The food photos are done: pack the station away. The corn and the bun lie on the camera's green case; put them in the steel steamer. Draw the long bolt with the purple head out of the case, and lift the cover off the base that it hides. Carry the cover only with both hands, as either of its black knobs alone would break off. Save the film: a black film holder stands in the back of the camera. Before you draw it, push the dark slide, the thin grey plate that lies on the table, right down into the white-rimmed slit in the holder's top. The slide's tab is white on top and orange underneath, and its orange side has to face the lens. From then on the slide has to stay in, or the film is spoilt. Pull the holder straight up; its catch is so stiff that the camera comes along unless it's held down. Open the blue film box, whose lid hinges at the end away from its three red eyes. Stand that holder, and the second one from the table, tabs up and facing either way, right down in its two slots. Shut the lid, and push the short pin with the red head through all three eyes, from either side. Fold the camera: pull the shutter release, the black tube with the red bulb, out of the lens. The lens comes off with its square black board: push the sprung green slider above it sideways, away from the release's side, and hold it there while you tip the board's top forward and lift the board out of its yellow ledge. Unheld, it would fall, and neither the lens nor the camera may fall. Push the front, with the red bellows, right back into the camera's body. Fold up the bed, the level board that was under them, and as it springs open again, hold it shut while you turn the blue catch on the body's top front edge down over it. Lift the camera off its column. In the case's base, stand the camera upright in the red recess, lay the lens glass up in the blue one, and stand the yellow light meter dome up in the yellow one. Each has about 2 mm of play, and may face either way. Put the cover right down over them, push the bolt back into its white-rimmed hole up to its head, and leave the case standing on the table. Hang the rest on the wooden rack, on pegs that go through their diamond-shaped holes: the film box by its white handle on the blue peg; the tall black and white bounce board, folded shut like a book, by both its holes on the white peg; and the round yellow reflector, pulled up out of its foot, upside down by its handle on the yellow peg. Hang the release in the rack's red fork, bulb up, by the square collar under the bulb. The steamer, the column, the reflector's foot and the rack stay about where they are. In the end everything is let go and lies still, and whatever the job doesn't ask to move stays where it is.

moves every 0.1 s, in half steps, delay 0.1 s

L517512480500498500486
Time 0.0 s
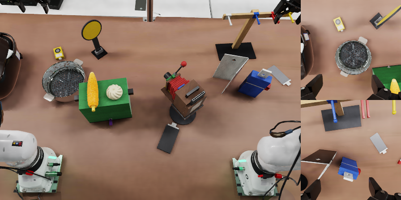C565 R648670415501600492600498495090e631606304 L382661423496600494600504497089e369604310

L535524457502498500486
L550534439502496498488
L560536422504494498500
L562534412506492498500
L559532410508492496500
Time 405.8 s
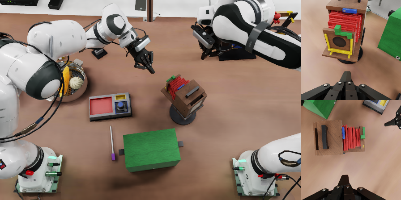C565 R558682380492599493440500580000e623603280 L507724388557562446434495425000e408630334

L570518516473496449500
L562514510477498453500
L556506508483498456500
L550490505491496466500
L544476505497496472500
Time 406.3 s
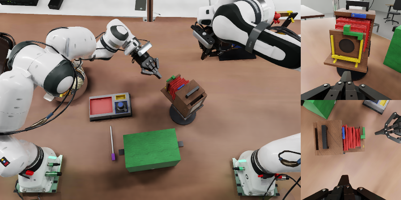C565 R558682380492599493440500580000e623603280 L516734386567539437434494425000e411644344

L538466503499496478500
L532462505501496480500
L530464507501494482500
L528468507503494482500
L528472505503492482500
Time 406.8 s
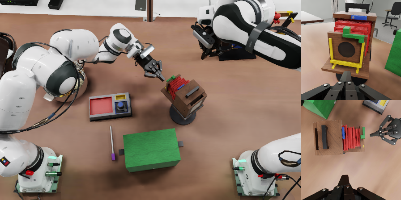C565 R558682380492599494440500580000e623603280 L520734383568535436433494426000e413647345

L528474505504492484500
L526476507504492484500
L522478511504492484500
L518478515504492486500
L517478518504490486500
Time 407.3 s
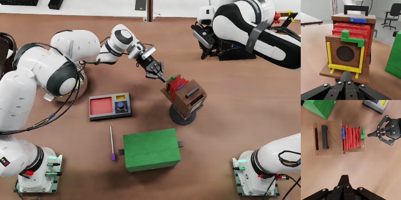C565 R558682380492599493440500580000e623603280 L522733381568534435432495427000e413647344

L517478520504490486500
L517478520504490486500
L512482516504492488500
L504488510504496492500
L500492504
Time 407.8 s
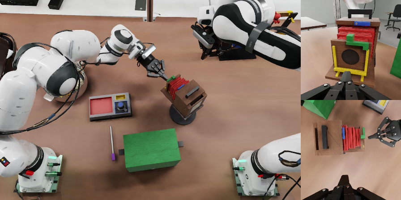C565 R558682380492599493440500580000e623603280 L524731383571532438435499424000e413647344

L498494502
L496494500
L496494500
L496494498
L496494498
L498494498
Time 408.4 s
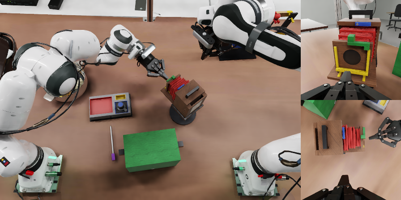C565 R558682380492599493440500580000e623603280 L524731384572531438435501424000e413647344

L498496498
hold
hold
hold
hold
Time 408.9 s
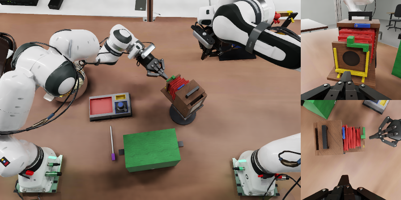C565 R558682380492599493440500580000e623603280 L524730383572531438435500424000e413646344

L510502486
L521500473
L529500463
L535500457
L537500453
L539500451
L539500451
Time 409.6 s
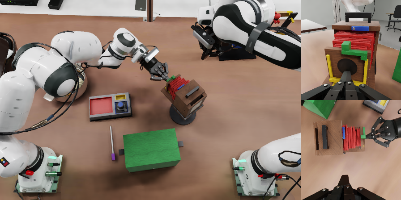C565 R558682380492599493440500580000e623603280 L529730377572530438435500424000e414645342

L539500453
L539500453
L537500453
L537500453
L539500453
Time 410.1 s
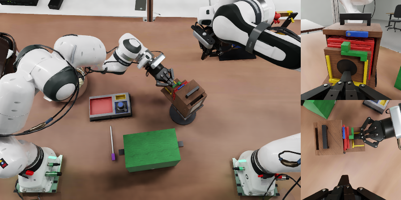C565 R558682380492599493440500580000e623603280 L536730368572531438435500424000e416643338

L527500465
L525500467
L523500471
L523500473
L519500479
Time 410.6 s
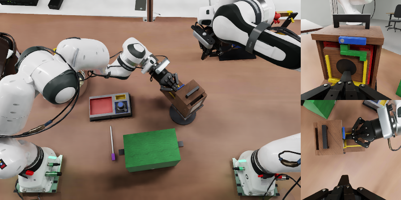C565 R558682380492599493440500580000e623603280 L541730361572531438435500424000e418642336

L517500481
L518500483
L518500483
L517498481
L519498481
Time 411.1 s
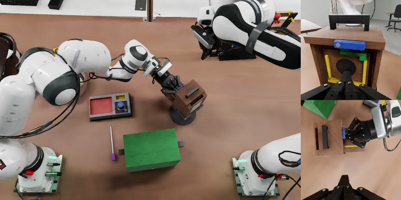C565 R558682380492599493440500580000e623603280 L543730358572531438435500424000e419642335

L518498483
L514498488
L510498492
L508498496
L508498496
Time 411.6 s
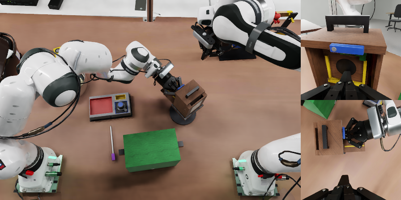C565 R558682380492599493440500580000e623603280 L545730356572531438435500424000e420642334

L508498496
L508498496
L508498496
L506498496
L506500496
L485500520
L465500545500498498500
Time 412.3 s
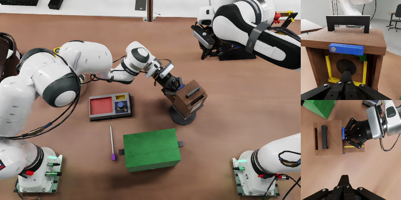C565 R558682380492599494440500580000e623603280 L545730356573531439435500424000e420642334

L457500553
L442500566496494496500
L430500572494490494500
L432500566494490494500
L426502564492482492500
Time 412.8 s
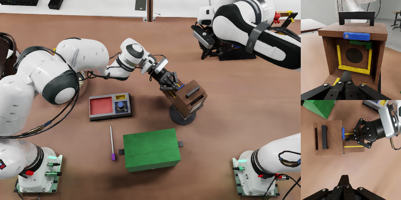C565 R558682380492599494440500580000e623603280 L539731366576531443439501421000e418641335

L424502564492476490500
L429502552492476490500
L425512552492474490500
L426518556492470490500
L435520548494476492500
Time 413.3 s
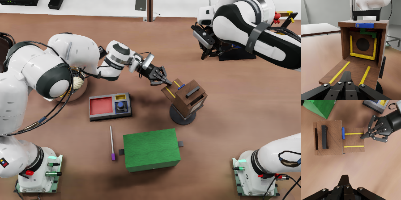C565 R558682380492599494440500580000e623603280 L528733377586524455453501412000e412638338

L447542536496484494500
L461560525498490496500
L488562504
L514562492
L539546477
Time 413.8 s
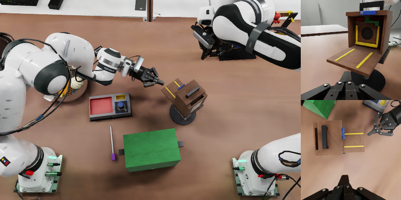C565 R558682380492599494440500580000e623603280 L520741381590521463462501407000e410638340

L557528468
L555498476
L546474491
L532456505
L522442509
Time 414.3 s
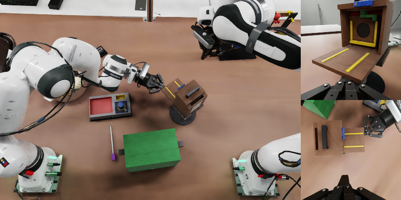C565 R558682380492599494440500580000e623603280 L528744374590521463462501408000e413639339

L522432501
L524430489
L527436477494500502500
L531440465494500502500
L535448459494502502500
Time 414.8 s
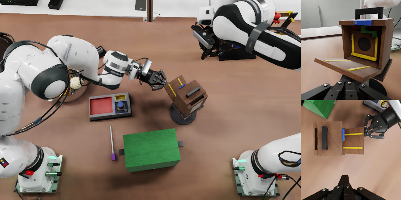C565 R558682380492599494440500580000e623603280 L531734373591521464462503407000e412635336

L533454457494500502500e490476484
L527464463492500502500
L521468469492500500500
L512476484492500500500
L508482490492500500500
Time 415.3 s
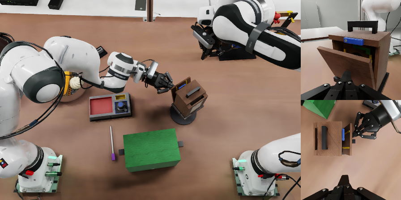C565 R558682380492599494440500580000e623603280 L537728365591522463462503408000e411631332

L508484490492500500500
L510482490494500500500
L512482486494500500500
L512484486494500500500
L514484484494500500500
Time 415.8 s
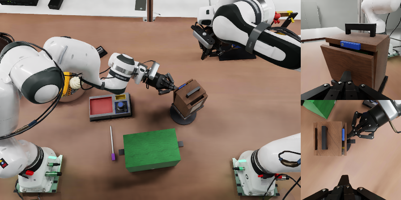C565 R558682380492599494440500580000e623603280 L539727363591521464462503407000e411630331

L512486488
L508486492
L506488496
L504488498
L504488498
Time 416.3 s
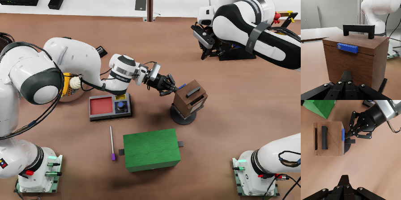C565 R558682380492599494440500580000e623603280 L540726362591521464462502407000e412630330

L504488498
L504488498
L504488498
L504490500
L502494500
hold
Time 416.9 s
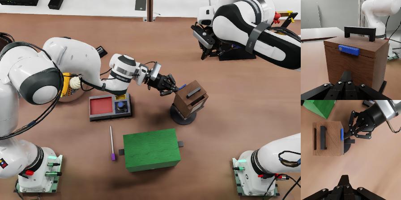C565 R558682380492599494440500580000e623603280 L540725361591521464463500407000e411630330

hold
hold
hold
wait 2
R486500488502484498500
R471500477504468496500
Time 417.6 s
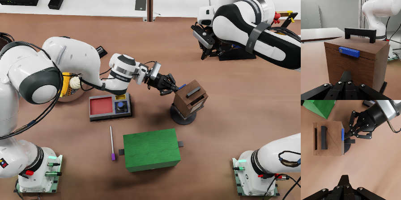C565 R558682380492599494439500580000e623603280 L540724362591520464463500407000e411629330

R459500467506456494500
R453498463506450492500
R453498463506448490500
R455496467506446490500
R459494469504446490500
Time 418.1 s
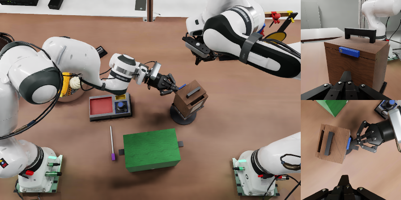C565 R550683374498600496421501562000e623603279 L540724362591520464463500407000e411629330

R459492473502444490500
R461492477500444490500
R461492477498446490500
R463496479496446488500
R463498481494446486500
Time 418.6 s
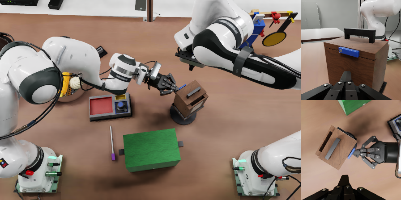C565 R543682367504600500406504533000e622603278 L540724361591520463462501407000e411629330

R464502485494446486500
R466502487492446486500
R468506487492446486500 L500504502
R470508489490446484500 L500504502
R474514491490446484500
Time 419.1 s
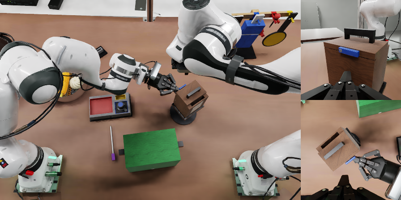C565 R538684363512599503401512501000e620603281 L540724361591520463462500407000e411630330

R476518491490446484500
R478526495488446484500
R482530495488448484500
R482538497488448484500
R484542498488448484500
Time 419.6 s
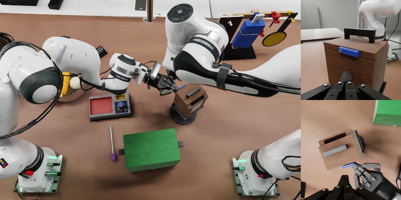C565 R535689360519598505407520469000e617604285 L540724361591520463462500408000e411630331

R484550498488452486500
R484552500488460488500
R486550502490466490500
R490536504494476494500
R492530504496484496500
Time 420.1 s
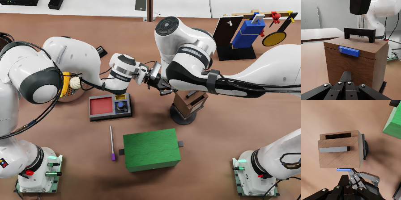C565 R533698359525597506419524446000e614605289 L540725361591520463462500408000e411630331

R496526504496490498500
R498524502496492498500
R498524502496492498500
R498526504496492498500
R498526504496492498500
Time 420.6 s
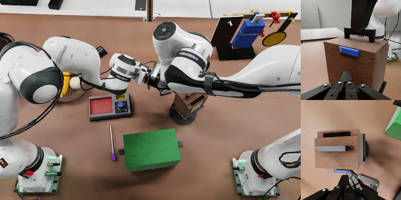C565 R533702359526596506421525443000e613605291 L540725361591520463462500408000e411630331

R496526504498492498500
R496520502498494498500
R496514502498494498500
R496508502
R496506502
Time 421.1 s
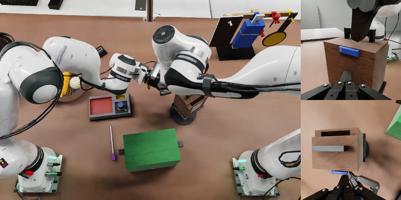C565 R533705359527596506422525442000e612605292 L540725361591520463462500408000e411630331

R496506504
R498506504
R498506504
R498504504
R498502504
R498498504
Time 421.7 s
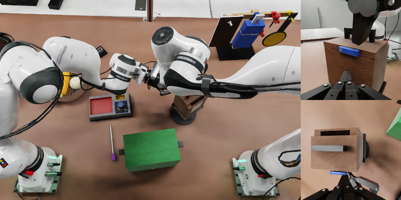C565 R532706359527596506423525441000e612605292 L540725361591520463462500408000e411630331

R498496504
R498496502
R498496502
R498496500
hold
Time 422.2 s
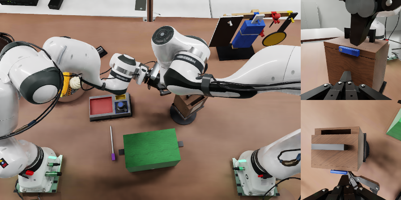C565 R532706360527596506424525441000e612605292 L540725361591520463462500408000e411630331

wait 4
R504506500498504500500 L500498498
R510514502500510500500 L500498498
R510520502500510502500
R510524502500512502500
R508528498502510502500
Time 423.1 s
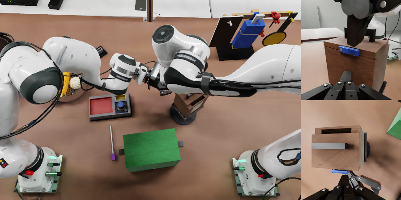C565 R533707361527596505423525442000e612606293 L540725361591521463462500408000e411630331

R506530496502508502500
R506532492502506502500
R506532492502506502500
R508532492504506502500
R510530494504506502500
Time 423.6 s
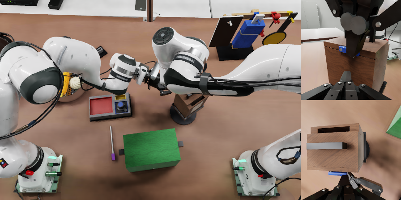C565 R533710361527596504422524443000e611606295 L540725361591521463462500408000e411630331

R512530494504506502500
R516532496504506500500
R518532497504506500500
R522532501
R520526501
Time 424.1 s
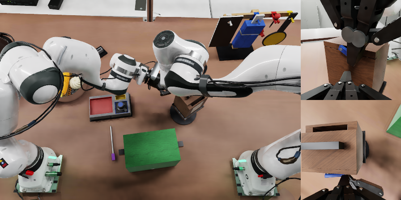C565 R533714361526596504421524443000e611606295 L540725361590521463462500408000e411630331

R522522503
R524522503
R522520503
R526520505
R528520507
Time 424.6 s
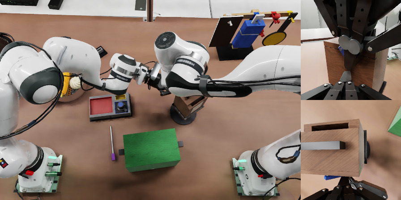C565 R535716361526596504421524443000e611606295 L540725361590521463462500408000e411630331

R526518507
R524514503
R520512501
R518510499
R518510499
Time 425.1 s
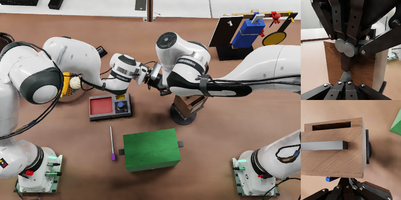C565 R536717362526596503421524444000e611606296 L540725361590521463462500408000e411630331

R518510499
R516508500
R514502498
R510496496
R506492494
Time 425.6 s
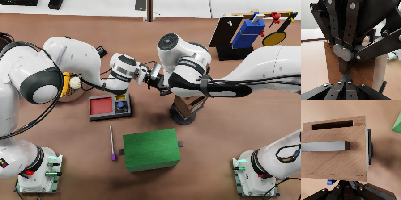C565 R537719363526596504420524445000e611606296 L540725361591521463462500408000e411630331

R506492494
R504494496
R504496498
R504498500 L498496502
L498496502
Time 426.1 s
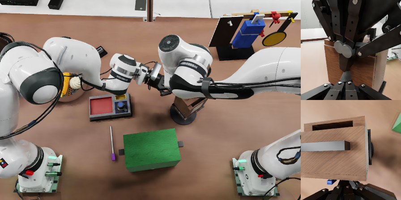C565 R538719362526596505420525445000e612606294 L540725361590521463462500408000e411630330

L498496502
L498496502
L498496502
L498496502
L498496502
L498496502
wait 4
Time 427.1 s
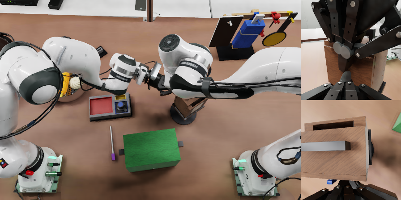C565 R538718363526596505420525446000e612606294 L540724361590521463462500408000e411629330

hold
R500490506 L480498517
R502480516 L461496529
R500450516 L443494540
R498422516 L433492540498500500500
R494428512 L447494522
R490424508 L438502516496502508540
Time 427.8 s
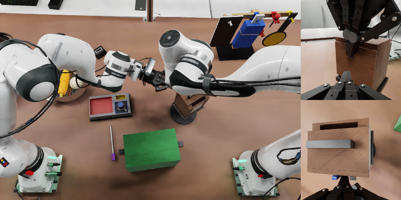C565 R539713364528596505420526447000e612605293 L533724368592520466466499406000e408628331

R488428504 L430508514494500516540
R482432503496496504500 L426510514493498518540
R472452503496496508500 L417512520491494524540
R468472501494496508500 L409516523489492530540
R468488501494496508500 L413516520489492530536
